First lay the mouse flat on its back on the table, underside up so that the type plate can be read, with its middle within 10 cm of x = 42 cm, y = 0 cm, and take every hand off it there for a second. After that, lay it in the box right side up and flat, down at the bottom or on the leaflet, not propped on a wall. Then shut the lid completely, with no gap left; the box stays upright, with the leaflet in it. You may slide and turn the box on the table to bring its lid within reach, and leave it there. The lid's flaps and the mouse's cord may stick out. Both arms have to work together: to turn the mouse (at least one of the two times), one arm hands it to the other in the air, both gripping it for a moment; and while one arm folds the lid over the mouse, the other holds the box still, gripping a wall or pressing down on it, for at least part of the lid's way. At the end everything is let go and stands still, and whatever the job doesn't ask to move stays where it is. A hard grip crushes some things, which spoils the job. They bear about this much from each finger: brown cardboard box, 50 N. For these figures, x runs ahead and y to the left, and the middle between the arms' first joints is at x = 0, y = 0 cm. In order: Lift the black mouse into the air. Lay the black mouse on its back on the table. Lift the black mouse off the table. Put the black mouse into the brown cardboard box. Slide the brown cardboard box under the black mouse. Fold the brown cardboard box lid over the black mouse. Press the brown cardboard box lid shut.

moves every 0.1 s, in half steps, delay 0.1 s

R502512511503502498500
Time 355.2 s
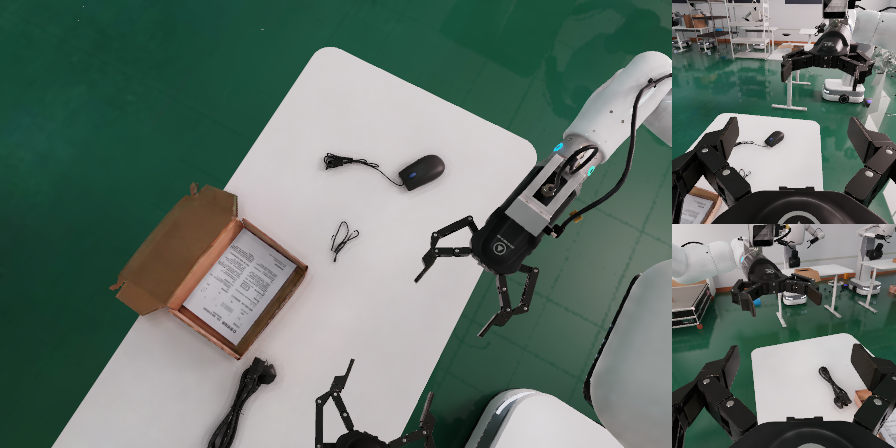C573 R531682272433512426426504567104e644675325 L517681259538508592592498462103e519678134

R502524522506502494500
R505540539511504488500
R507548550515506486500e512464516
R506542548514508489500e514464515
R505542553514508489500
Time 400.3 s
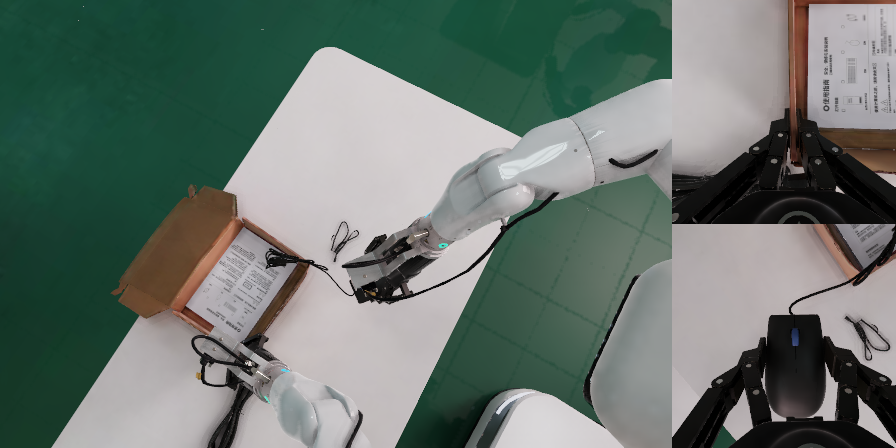C573 R512766299466593486461500592057e596651328 L446787273454584530554499584006e509674197

L572498502497502495500
L571500486496500493500
L569500474495498492500
L541502479494498494500
L539502476493500493500e502510487
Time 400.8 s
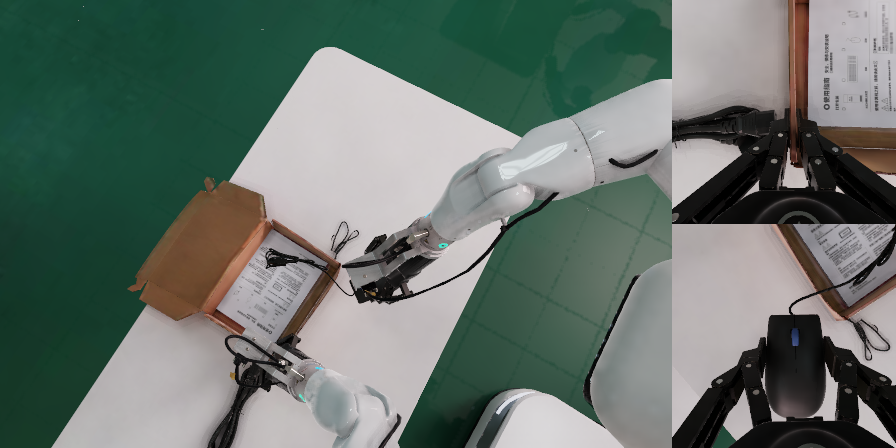C573 R512766299466593486461500592057e596651328 L461787270459587526552500585006e508674195

L554500466493500488500e499512479
L545506474496500490500
L542506469495502492500
L556504461493504488500
L540504470494502490500
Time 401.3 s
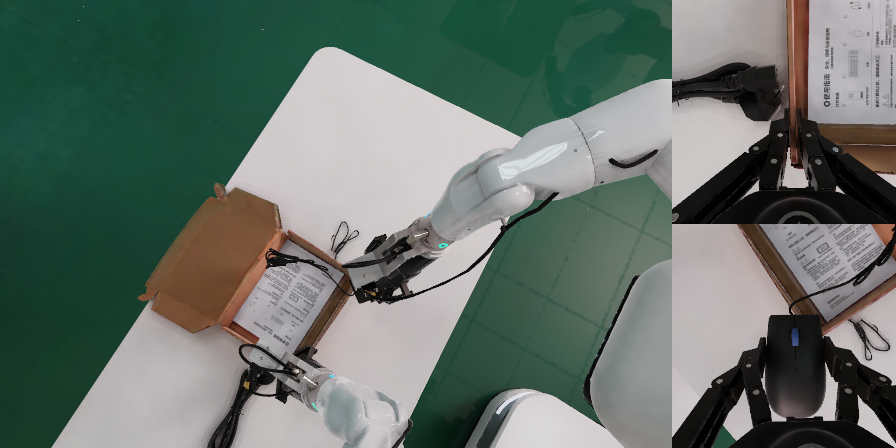C573 R512766299466593486461500592057e596651328 L473787262467592521554500584007e507675191

L533500470494506490500
L546498460493512488500
L545500455492520486500
L533500458491524489500
L516498473493526493500
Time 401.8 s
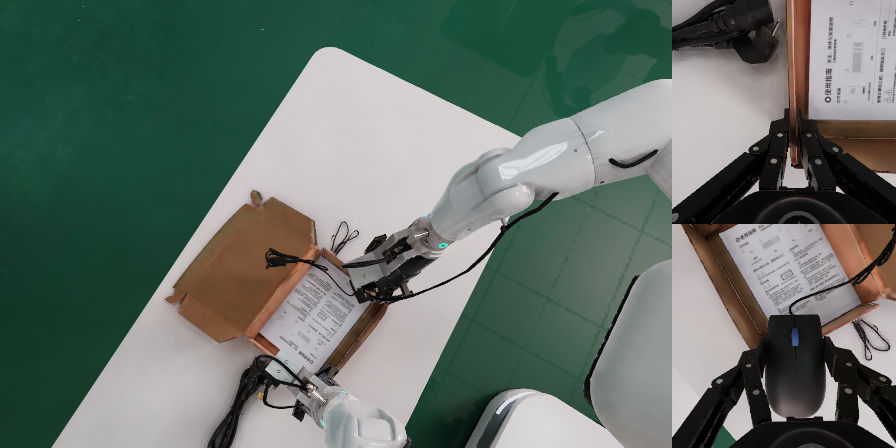C573 R512766299466593486461500592057e596651328 L483788253478596519565500576007e504672186

L511500488493530493500
L500500504497530495500
L493498516498530497500e500496507
L489498528499530498500
L492500536499530498500
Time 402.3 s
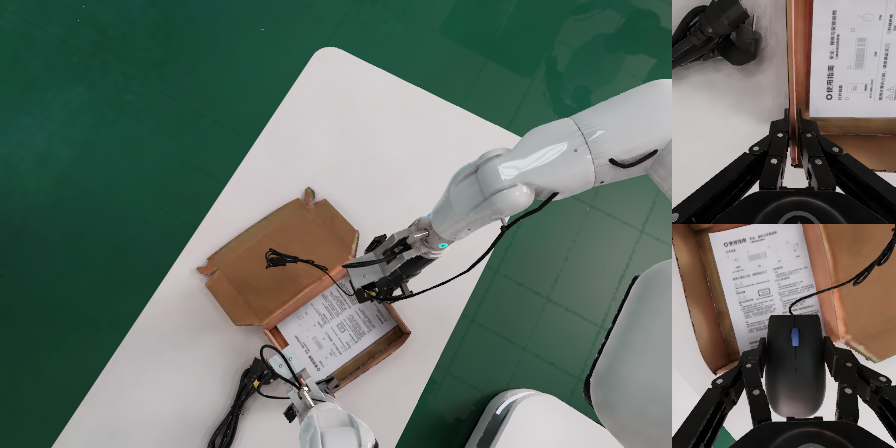C573 R512766299466593486461500592057e596651328 L482788253487597519584501554007e503669186

R496506493 L495500545501532497500
R491512485500498500490 L491496553501530497500
R482528467 L489496551502526499500
R476540454499496498490 L494498551502524499500
R476554449499494498490 L498498539502516499500
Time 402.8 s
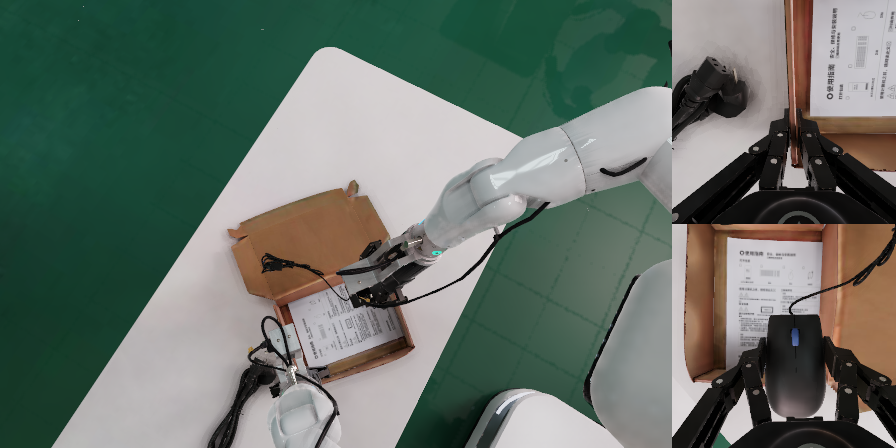C573 R509770294466593486461500592057e593654325 L479788262494598521596500529007e505667195

R478556457 L502498529503508501500
R487554463 L504498521503506501500
R494530475 L504498514
R495526484 L504498510
R493528493 L504498510
